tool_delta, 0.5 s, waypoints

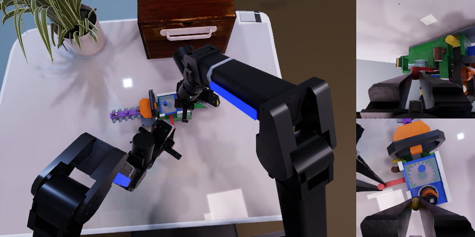R -7 607 249, -25 97 3, 11 -1 99, 11. L -37 671 170, 51 49 71, -81 0 59, 14. Camera 759, -2 95 30, 100 2 0

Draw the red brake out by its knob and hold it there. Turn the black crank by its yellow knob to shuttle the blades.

R490555499501500500489 L505496499502502500486
